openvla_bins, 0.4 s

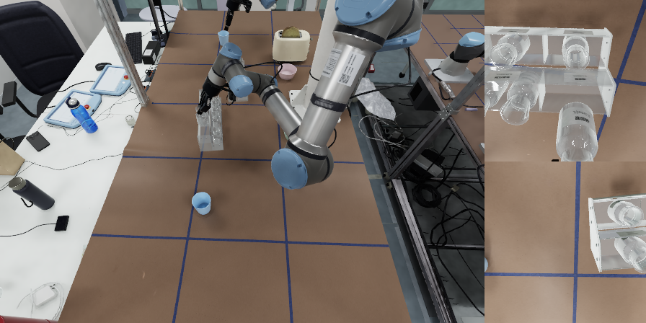R -95 -809 1492, -33 53 78, -4 82 -57, 87. L -188 -234 1110, -49 53 69, 8 81 -57, 39. Camera 1000, -1 -58 -82

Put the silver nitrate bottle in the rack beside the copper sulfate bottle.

128 128 128 128 128 128 255 129 137 143 128 128 128 2
